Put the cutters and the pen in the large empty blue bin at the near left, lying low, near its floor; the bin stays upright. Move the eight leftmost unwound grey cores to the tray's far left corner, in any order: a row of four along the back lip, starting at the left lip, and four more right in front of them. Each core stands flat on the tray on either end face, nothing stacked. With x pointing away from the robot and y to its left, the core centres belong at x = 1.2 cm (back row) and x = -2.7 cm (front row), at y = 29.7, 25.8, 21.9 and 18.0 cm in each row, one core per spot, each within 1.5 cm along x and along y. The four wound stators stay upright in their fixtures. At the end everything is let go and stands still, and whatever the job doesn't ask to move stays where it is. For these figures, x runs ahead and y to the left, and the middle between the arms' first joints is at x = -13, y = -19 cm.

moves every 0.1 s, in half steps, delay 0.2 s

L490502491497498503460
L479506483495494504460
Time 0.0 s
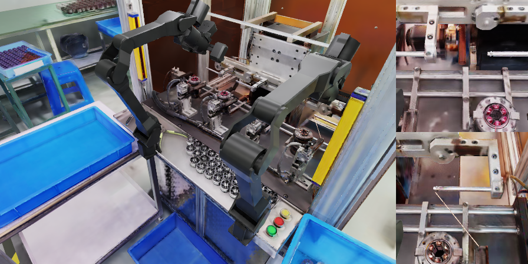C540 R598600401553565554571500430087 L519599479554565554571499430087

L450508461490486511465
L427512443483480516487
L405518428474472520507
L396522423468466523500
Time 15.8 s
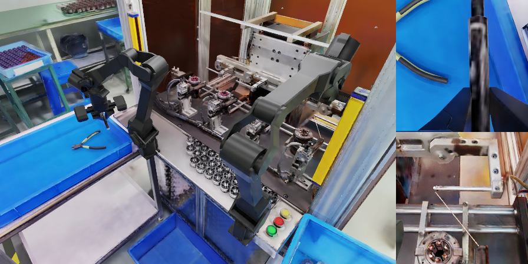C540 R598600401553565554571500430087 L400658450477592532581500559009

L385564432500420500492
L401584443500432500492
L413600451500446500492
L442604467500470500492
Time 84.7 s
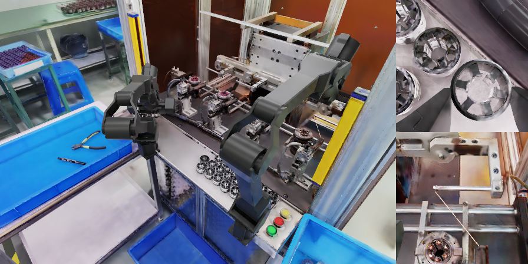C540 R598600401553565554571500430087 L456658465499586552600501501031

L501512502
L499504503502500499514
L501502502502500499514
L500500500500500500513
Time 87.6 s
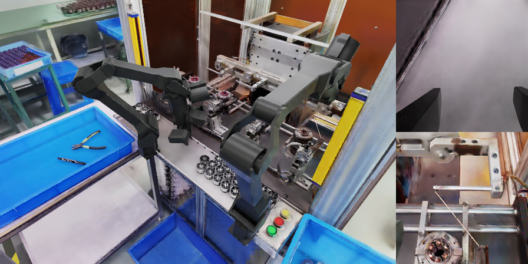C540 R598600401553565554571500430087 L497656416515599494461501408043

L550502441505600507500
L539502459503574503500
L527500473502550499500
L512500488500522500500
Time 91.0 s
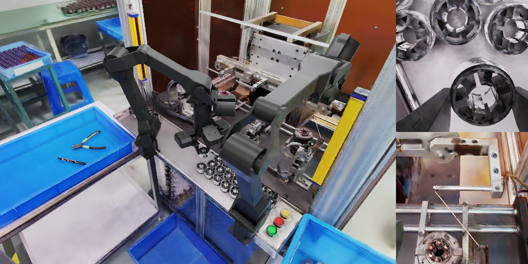C540 R598600401553565554571500430087 L506654406505600492416499446031

L433498571500394500490
L433498571500394500490
L430500574502396499490
L428500575500396500490
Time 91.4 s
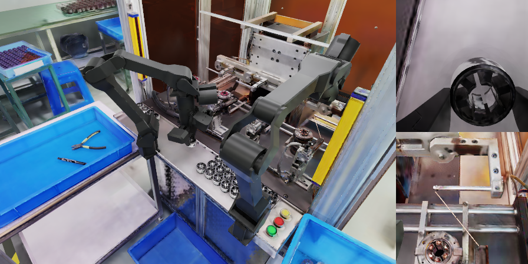C540 R598600401553565554571500430087 L493653419509600497471500404031

L427500578500396500490
L426498576500398500490
L424498575502400499490
L423500573502404499490
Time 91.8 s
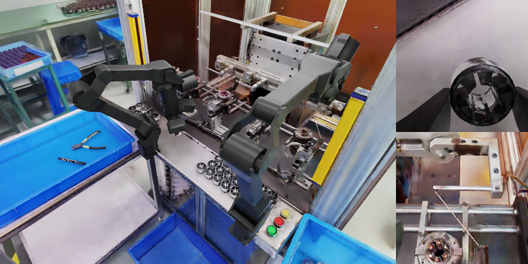C540 R598600401553565554571500430087 L478653434508600504543500410031

L415500574500402500490
L409498577500398500490
L411504572502406499490
L419510564502416499490
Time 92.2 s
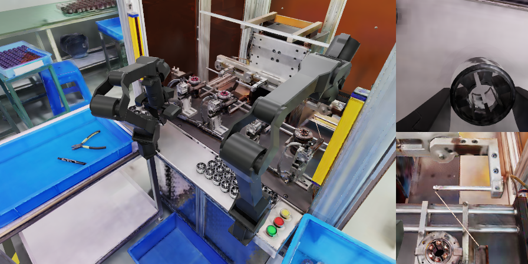C540 R598600401553565554571500430087 L461653449503600508591501458031

L448524540500446500490
L473536523500472500490
L491542508500490500490
L496540502
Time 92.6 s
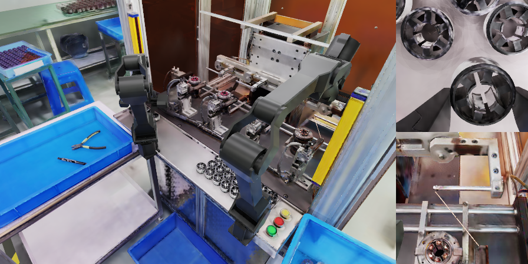C540 R598600401553565554571500430087 L449657457499600509600501498031

L500524500
L500512500
L501504502502500499514
L501504502500500500513
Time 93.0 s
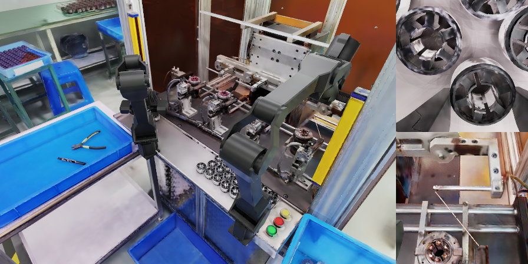C540 R598600401553565554571500430087 L449663458499600509600501500031

L500500500500500500513
hold
hold
hold
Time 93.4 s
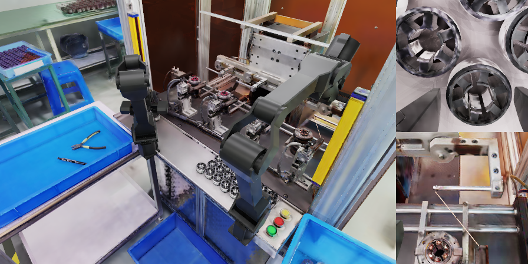C540 R598600401553565554571500430087 L449663458499600509600501500043

hold
L501488502
L498474501
L500462500
L500456500
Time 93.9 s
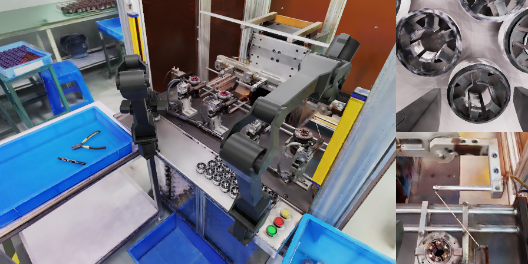C540 R598600401553565554571500430087 L449662458499600510600501500043

L500448509506516499500
L500444515511532500500
L501444528516550497500
L503444538520560496500
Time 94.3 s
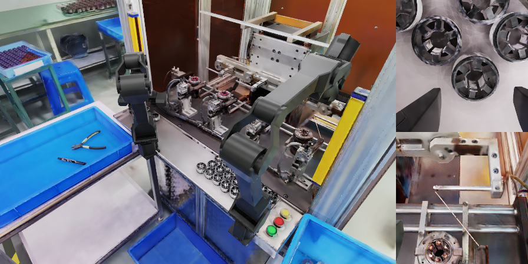C540 R598600401553565554571500430087 L449651460501599513600501490043

L503460531517548495500
L503476521511532495500
L500490509504512498500
L500496504
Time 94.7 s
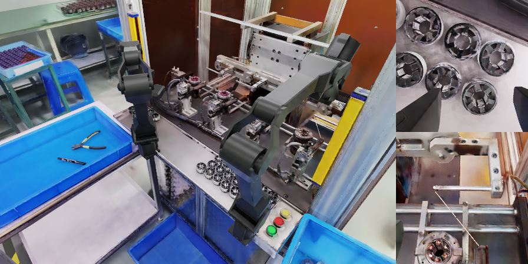C540 R598600401553565554571500430087 L449643465510597522591500460043

hold
hold
hold
hold
